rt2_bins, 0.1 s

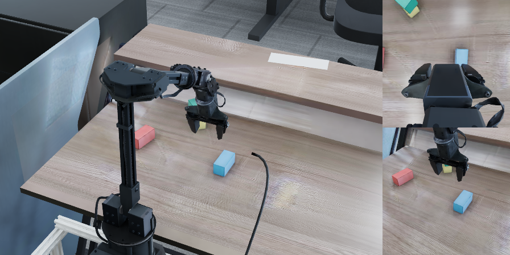R 324 -5 101, 23 -2 -97, 3 -100 2, 51. Camera -684 -483 901, 72 37 -58, 46 -89 0

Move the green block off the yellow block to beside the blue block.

0 131 130 128 131 123 140 0
